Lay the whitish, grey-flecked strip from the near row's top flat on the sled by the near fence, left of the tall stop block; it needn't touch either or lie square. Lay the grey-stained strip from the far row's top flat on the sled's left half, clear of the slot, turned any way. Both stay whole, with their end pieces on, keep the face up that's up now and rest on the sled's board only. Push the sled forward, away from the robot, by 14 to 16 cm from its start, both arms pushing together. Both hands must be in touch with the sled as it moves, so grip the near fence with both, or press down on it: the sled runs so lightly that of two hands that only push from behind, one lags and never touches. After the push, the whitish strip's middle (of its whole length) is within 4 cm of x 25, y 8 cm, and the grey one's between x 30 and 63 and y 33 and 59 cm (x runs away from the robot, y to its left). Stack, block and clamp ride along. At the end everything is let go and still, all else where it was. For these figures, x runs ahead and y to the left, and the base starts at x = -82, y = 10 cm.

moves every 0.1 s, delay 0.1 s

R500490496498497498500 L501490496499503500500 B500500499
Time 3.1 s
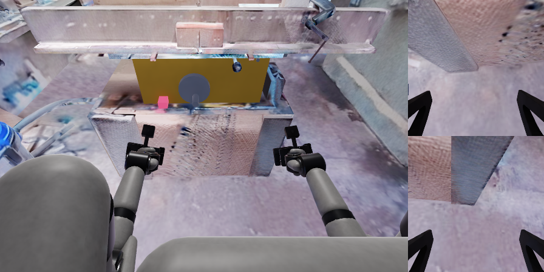C546 R586660385513566574598479502089e576605268 L443659385484567573597524500089e456604268

R498480492497494497500 L500481491497507501500
R498464486495490495500 L500466485495513502500
R498456481493488494500 L501458480493516502500
R498451477492485492500 L501452477492518503500
R498450476492484492500 L500451476492519503500
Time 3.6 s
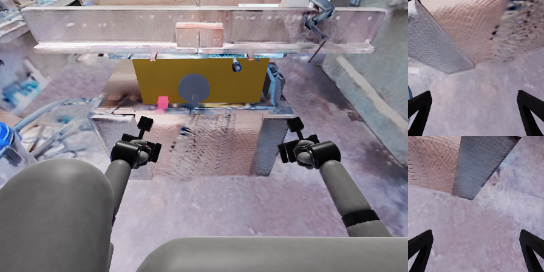C546 R586645379508572569594472518089e587601264 L445644378495571570595525481089e443600263

R498449476491484491500 L498449475492519504500
R499446477491485491500 L499449475492519504500
R499443480492485491500 L500449477492520503500
R498443481492485492500 L498447480493520503500
R500441485491485492500 L495446484493519503500
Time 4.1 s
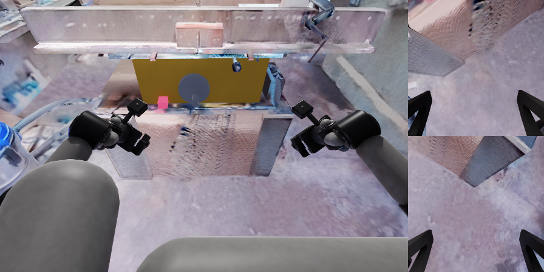C546 R584620367501581558581466547089e608584263 L445619367515580558582523448089e422583258

R499440487491485492500 L497447484493520502500
R500438490492486492500 L494446488493520501500
R498440490491486493500e519412510 L495447490494520500500
R498440493490486493500e510405507 L492450492493520499500
R502433500493487493500 L487448496494519499500e492456503
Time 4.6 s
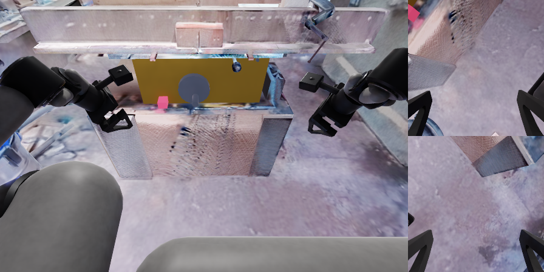C546 R581593359496591541562470572089e620550269 L443591361533585542559516421089e410559258

R501428504494487494500 L486447498494519499500
R498429505494487494500 L486444500496519498500
R495431504493487495500 L486441501496518498500
R492431504493486496500 L487442501495518498500
R490433503493485496500 L486436502497518499500e509463520
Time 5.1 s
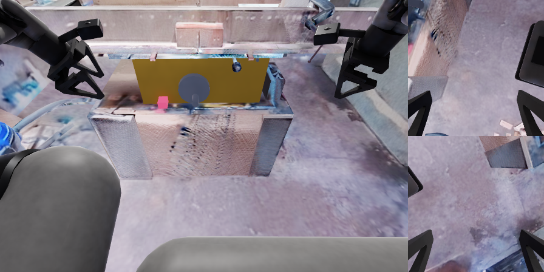C546 R582563359498597524542479588089e616519270 L438567360548586518529504404089e409537262

R491436503493486496500e481466504 L487426504500518498500
R490440503494487498500e476461501 L494429506502514497500
R488440504495488500500 L495436503501510499500e548410509
R486439505497488502500 L496433502502508500500e562402512
R485441505496489502500e464443497 L496428500505505503500e566403511
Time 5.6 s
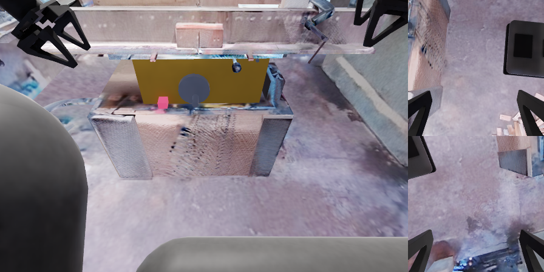C546 R580537360497599511523490597089e607503271 L434550362556583503510497401089e417517269

R489460503498493501500e474452496 L493436500504505505500e556419510
R487457504501493502500 L490433500507501508500e544430505
R489472503500494502500 L489442501505501507500e527445503
R492466505498494503500 L498442505505503502500
R491459505496492504500e479455506 L502458502502501499500
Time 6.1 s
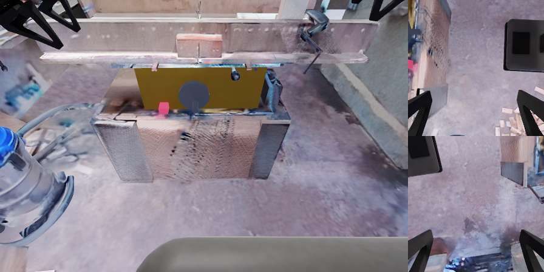C546 R577528362493599507513494599089e599494271 L431540362553585504506500400089e432500273

R492467504498494503500 L497476500497502499500
R488459504500494502500 L496471499500500499500
R489471503500494502500 L496479499497501499500
R494475503499496502500 L497472500499500499500
R495485500499497501500 L497478500498502499500
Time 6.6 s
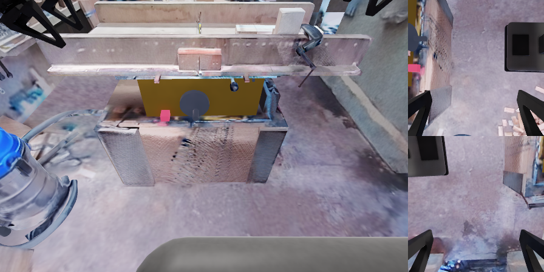C546 R574528364487599502504499600089e593491273 L432541363554584504504502400089e433500274

R496482502499497502500e495467503 L497471500500501499500
R496487502499497501500e496467501 L497478500498501499500
R497487503 L496470500
R494490502 L497467500500500500500
R497495500 L496473500498502499500
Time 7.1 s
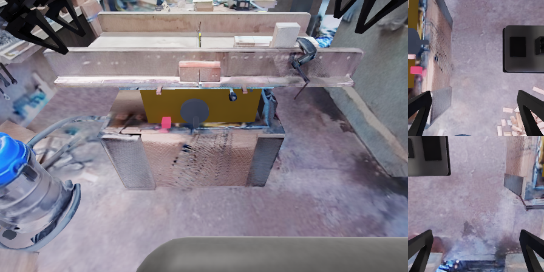C546 R573536364486599500500500600089e593492273 L432543363555584503503501400089e432502276

R501496500 L496483500
R500495500 L495483499497501499500
R498497500 L495478499
L496473500
R501504499 L496477500
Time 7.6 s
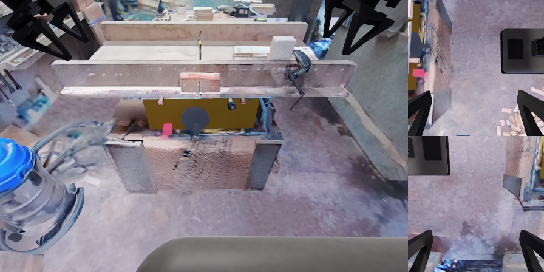C546 R572547364486599500499500600089e594494274 L432547364556583501502501400089e432504277

R501503500e499481501 L496487499
R499503500e497488501 L497489499
R498503502 L497490499
R496504501 L497490498499501500500
R499504499 L497488499
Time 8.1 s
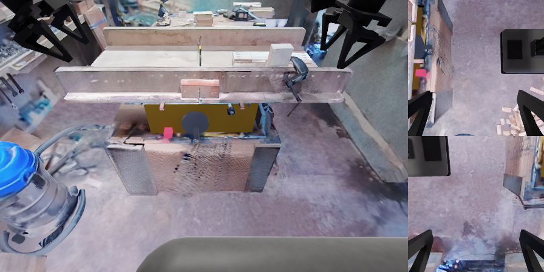C546 R573553364485599500501500600089e595495274 L431548364556583501502500400089e431504278

R502504499 L497489499
R500502499 L496490498
L496491499
R500503499 L496495498
R500503500 L497497498
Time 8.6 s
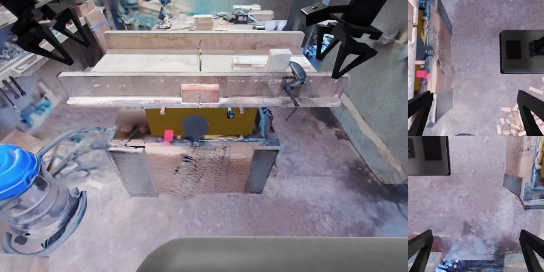C546 R573559364486599500500500600089e595496275 L431550364556583501501500400089e431505278

R500504500 L497499498
R500503500 L497500498
L497500498
L498499499
L499498499
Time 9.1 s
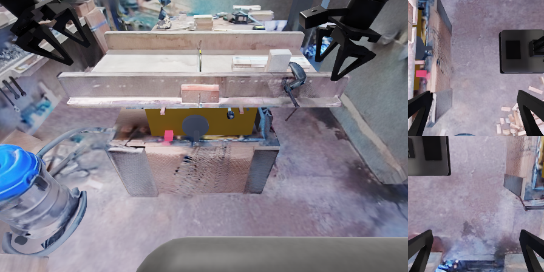C546 R573560364486599500500500600089e595496275 L431550364556583500500500400089e431505278

L498499500
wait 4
B505499500
B509497500
B514496500
B517495500
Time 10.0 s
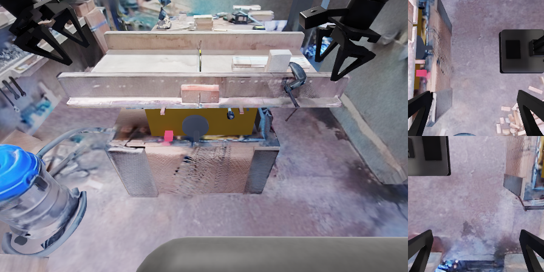C546 R573560364486599500500500600089e595496275 L431550364556583500501500400089e431505278

B519494500
B519494500
B519494500
B519494500
B518494501
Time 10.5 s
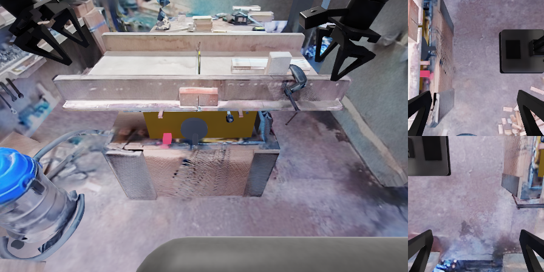C546 R573560364486599500500500600089e595496275 L431550364556583500501500400089e431505278

B518494501
B518494500
B519494500
B519494501
B519494500
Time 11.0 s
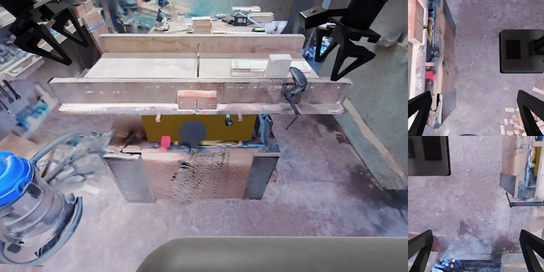C546 R573560364486599500500500600089e595496275 L431550364556583500501500400089e431505278

B519494500
B518494500
B518493501
B518493501
B518493500
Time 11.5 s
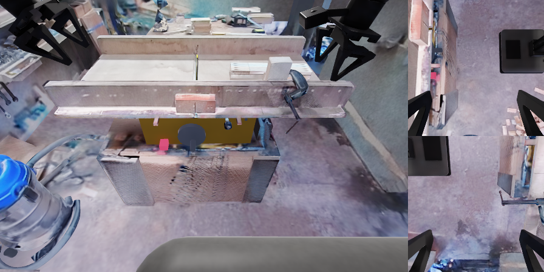C546 R573560364486599500500500600089e595496275 L431550364556583500501500400089e431505278

B519494500
B519494500
B519494500
B519494501
B518494501
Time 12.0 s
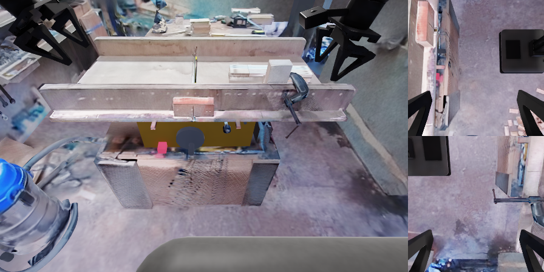C546 R573560364486599500500500600089e595496275 L431550364556583500501500400089e431505278

B518494500
B518494500
B519494501
B519494500
B519494500
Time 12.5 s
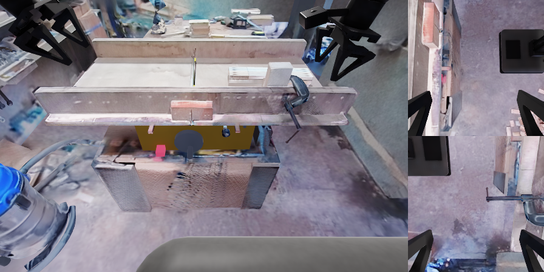C546 R573560364486599500500500600089e595496275 L431550364556583500501500400089e431505278

B519494500
B518494501
B518494500
B518494500
B519494501
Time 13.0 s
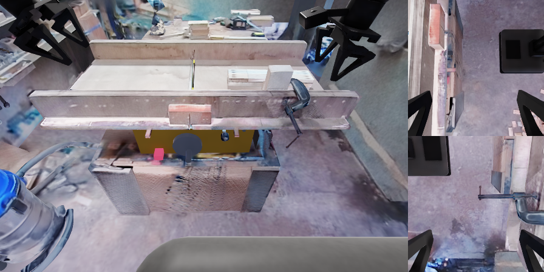C546 R573560364486599500500500600089e595496275 L431550364556583500501500400089e431505278

B519494501
B519494500
B519493500
B518493500
B518493500
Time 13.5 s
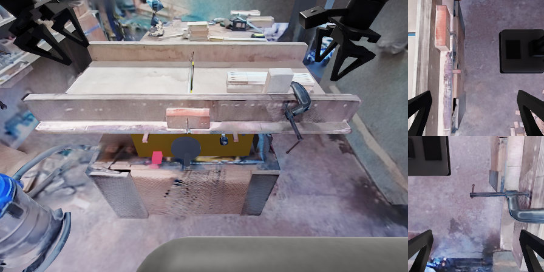C546 R573560364486599500500500600089e595496275 L431550364556583500501500400089e431505278

B518494501
B519494501
B519494500
B519494500
B519494500
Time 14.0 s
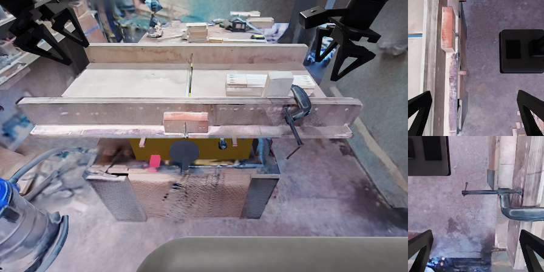C546 R573560364486599500500500600089e595496275 L431550364556583500501500400089e431505278

B518494500
B518494501
B518494501
B518494500
B519494500
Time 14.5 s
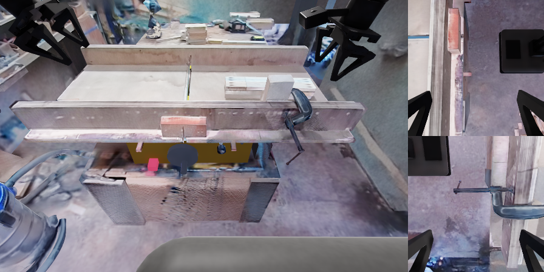C546 R573560364486599500500500600089e595496275 L431550364556583500501500400089e431505278

B519494500
B519494500
B519494501
B518494501
B518494500
